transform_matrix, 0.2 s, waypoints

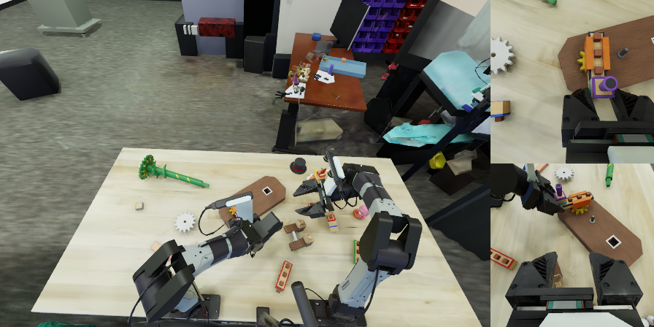R 331 -123 164, -1 87 -50, 100 1 0, 58. L 288 88 86, 67 23 -71, 34 -94 2, 31. Camera -58 76 865, 63 1 -78, 4 -100 2
right matrix: -0.008 1.000 -0.009 0.331 0.501 0.011 0.866 -0.123 0.866 0.002 -0.501 0.164; gripper: 0.058
left matrix: 0.662 0.343 0.666 0.288 0.254 -0.939 0.231 0.088 0.705 0.016 -0.709 0.086; gripper: 0.031

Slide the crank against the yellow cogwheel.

right matrix: -0.006 1.000 -0.010 0.331 0.501 0.011 0.866 -0.123 0.866 0.001 -0.501 0.164
left matrix: 0.658 0.331 0.677 0.298 0.249 -0.943 0.220 0.087 0.711 0.024 -0.703 0.085; gripper: 0.000
